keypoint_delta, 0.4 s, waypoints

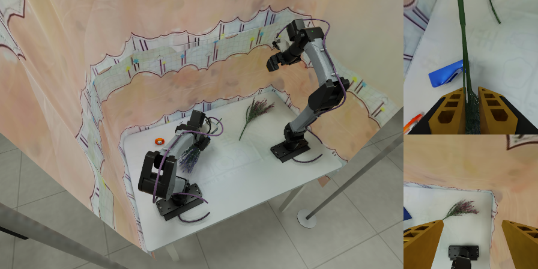R 369 673 930, -21 87 44, 89 -2 45, 93. L 7 881 631, 29 85 44, 70 13 -70, 15. Camera 983, 0 80 60, 100 0 0

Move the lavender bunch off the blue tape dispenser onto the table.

R500500500 L616515463436530427465537413
